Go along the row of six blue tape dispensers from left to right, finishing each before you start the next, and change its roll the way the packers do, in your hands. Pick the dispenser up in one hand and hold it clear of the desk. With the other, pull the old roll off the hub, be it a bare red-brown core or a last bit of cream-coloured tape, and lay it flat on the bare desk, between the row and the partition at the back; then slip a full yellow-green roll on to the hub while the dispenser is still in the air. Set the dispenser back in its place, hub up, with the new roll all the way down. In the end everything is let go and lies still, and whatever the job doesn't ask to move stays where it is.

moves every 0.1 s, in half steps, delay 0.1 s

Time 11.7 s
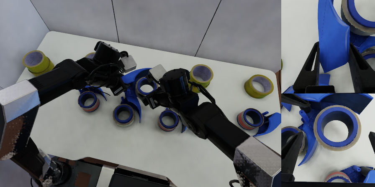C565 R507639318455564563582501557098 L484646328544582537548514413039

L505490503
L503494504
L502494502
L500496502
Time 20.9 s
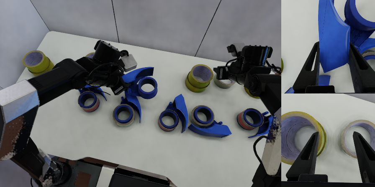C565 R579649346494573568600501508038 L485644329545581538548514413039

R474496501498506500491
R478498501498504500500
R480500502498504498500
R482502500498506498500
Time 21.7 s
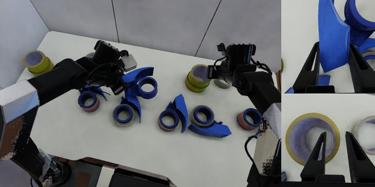C565 R573649346499575566600500501030 L485644329545581538548514413039

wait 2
R506504499
R509508496
R511518494
R511524494
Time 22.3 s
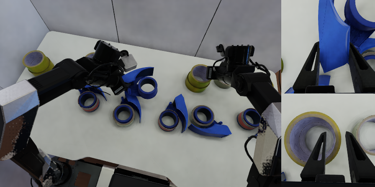C565 R573652345499575566600500501030 L485644329545581538548514413039

R509528496
R508534498
R506530499
R505526497
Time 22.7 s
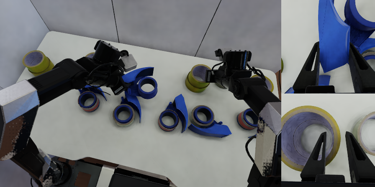C565 R574657345500575567600500500030 L485644329545581538548514413039

R504514499
R504510499
R504504501
R504502499
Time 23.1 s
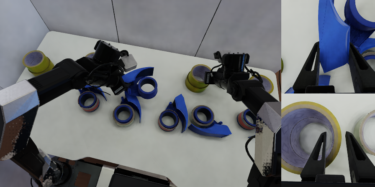C565 R574659345500575567600500500030 L485644329545581538548514413039

R504500499
R504500499
R504500499498500500470
R504500499498500500470
R504500501500500500484
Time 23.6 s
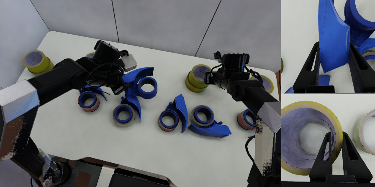C565 R574659345500575566600500500012 L485644329545581538548514413039

R502502502500500500488
R502502500500500500488
R500502500500500500488
R496484499
R489464498500498500490
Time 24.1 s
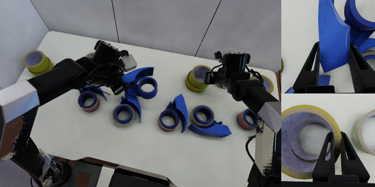C565 R574659345500575566600500500012 L485644329545581538548514413039

R479446498505496503490
R469432498507494505490
R451434490507492505490
R436436487509492504490
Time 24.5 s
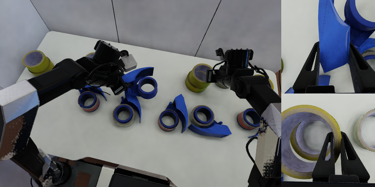C565 R572652343498576565600501502012 L485644329545581538548514413039

R427444481507490505490
R422446479507490505490
R420446480508490507490
R418448478508488507490
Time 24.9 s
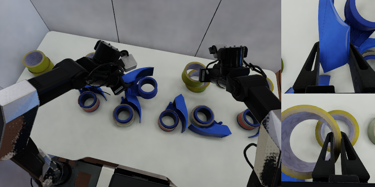C565 R560645340492575566600505507012 L485644329545581538548514413039

R417452476508488507490
R419454476507488505490
R419456474505488505490
R417458474506488507490
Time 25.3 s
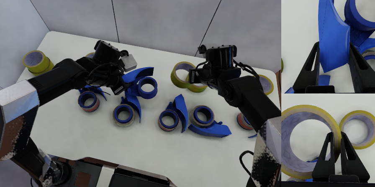C565 R547639335486573566599508513012 L485644329545581538548514413039

R415462475508488507490
R415464475508490507490
R417468474508490507490
R423472475506488507490
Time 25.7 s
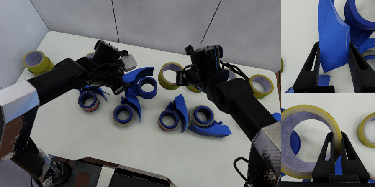C565 R535635332480571567598511517012 L485644329545581538548514413039

R441478480505490505490
R450484484505492505490
R455488489505494503490
R459490490503494504490
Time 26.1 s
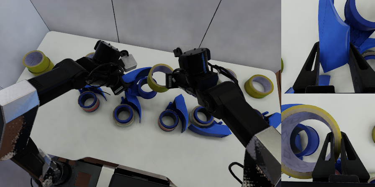C565 R525633329475569567597513523012 L485644329545581538548514413039

R465494491503496504490
R470494492
R478492494
R482498493500496502490
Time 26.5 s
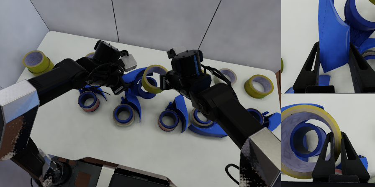C565 R521633328474569567596514524012 L485644329545581538548514413039

R485502495
R483504495
R480506494
R484504493
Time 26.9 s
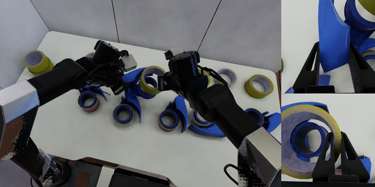C565 R519634328473569567596514525012 L485644329545581538548514413039

R489498494
R493492497
R493492497
R493492497
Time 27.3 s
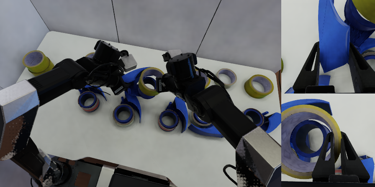C565 R518635327473569567596514525012 L485644329545581538548514413039

R493490497
R496492499
R498494498
hold
hold
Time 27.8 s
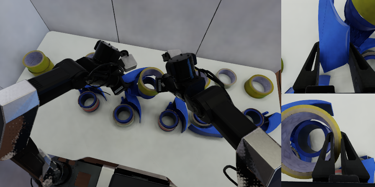C565 R518634327472569567596514525012 L485644329545581538548514413039

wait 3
R496504503
R493506506497500496490
R495512503
R495516503500500500490
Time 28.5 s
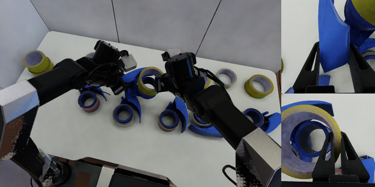C565 R517634327473569567596514525012 L485644329545581538548514413039

R496522501
R496524501
R494516501
R494514501498500498490
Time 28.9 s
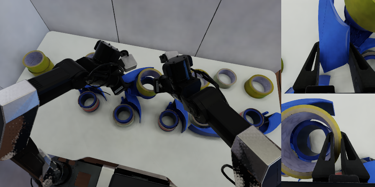C565 R516637328473569567596514525012 L485644329545581538548514413039

R492518502
R494516501497500496490
R494514501498498490490
R496512501497498484490
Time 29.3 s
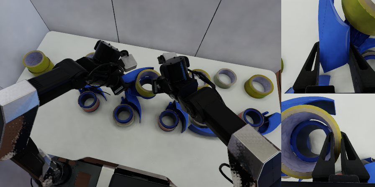C565 R516640328475571566596511524012 L485644329545581538548514413039

R494508501496498491490
R494506501
R498506500
R498504500
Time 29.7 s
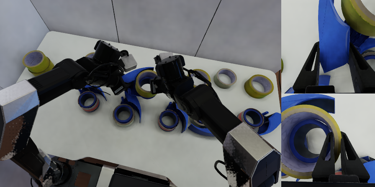C565 R515641328478572565597508524012 L485644329545581538548514413039

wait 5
R500504500500500492490
R498506500499500484490
R494508501497500484490
R493510504498500488490
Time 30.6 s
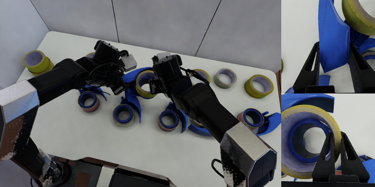C565 R515640328483574565597501524012 L485644329545581538548514413039

R496512503498500492490
R498510500
R500506500498500498514
R500500500500500500511
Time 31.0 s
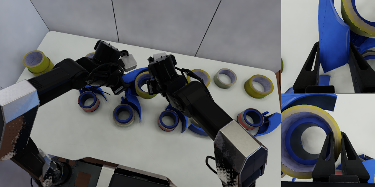C565 R515642328486576564597498525014 L485644329545581538548514413039

R500500502500500500509
hold
hold
hold
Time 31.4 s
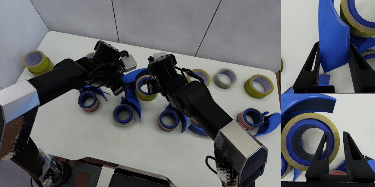C565 R514642328485575564597498525022 L485645328545581538548514413039

R499482496
R497462495500498502500
R484454483503488504500 L492498502
R475458468503480504500 L482496504
R461470451503474504500 L456496505502498498490
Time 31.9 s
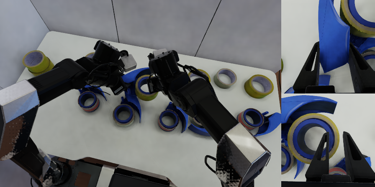C565 R513635326481575564595498531022 L484644329545581538548514413039

R455476440507470503500 L436496505500496498490
R451484432509466502540 L421498502498494500490
R452484426507466505540 L419500503498494500490
R456486427507468505540 L418502501498494500490
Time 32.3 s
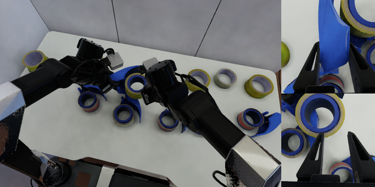C565 R504634315467572561587497550055 L471644330545581538549513414039

R459488429509468504536 L421502502498494500490
R467490441509474504524 L421502502498494498490
R476492454507482503509 L421502504500494498490
R486492474502490502500 L421502502500494498490
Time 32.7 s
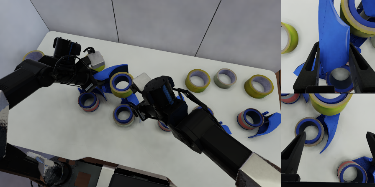C565 R498633305456569558577495564090 L456644331545580540551513415039

R493496487 L421504502498494498490
R497498496 L421502504497492496490
L422500506499492496490
L423502504497494496490
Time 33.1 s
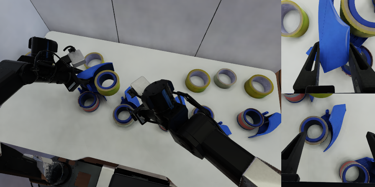C565 R497633304455568557576495565090 L442644332545579541554512417039

L423504502495494495490
L421502504496494493490
L421502504496494493490
L421502504496492493490
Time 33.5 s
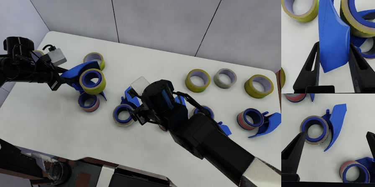C565 R497633303455568557576495565090 L427644333547578541555510417039

L423502504496494493490
L423504504498494492490
L423506504498492492490
L424512506497492495490
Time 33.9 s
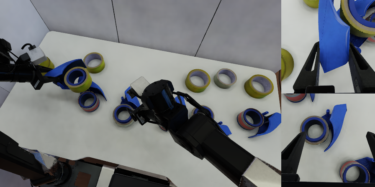C565 R497633303455568557576495565090 L413644334549576543558508419039

L424516506497494495490
L426524509499494496490
L429532511500492498490
L441546510497492505490
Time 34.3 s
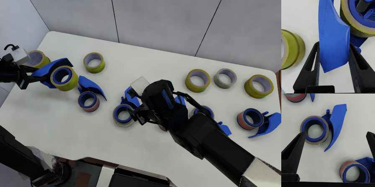C565 R497633303455568557576496565090 L398648336548575545561508421039

L451556508496492511490
L471564506495494513490
L487566505494496511490
L498554500495498505490
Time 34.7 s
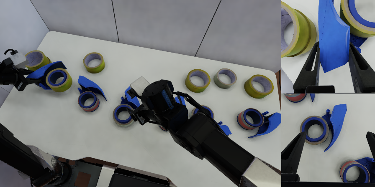C565 R497633303455568557576496565090 L389658339537580547563515424039

L505542497
L505530495
L505524495
L507514494
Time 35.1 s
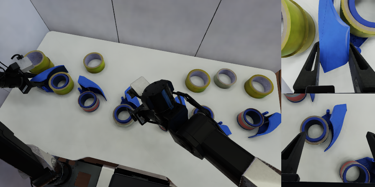C565 R497633303455568557576496565090 L389664339537581546563515424039

L507508494
L505506497496500499517
L505506497496500501517
L505504497498500498514
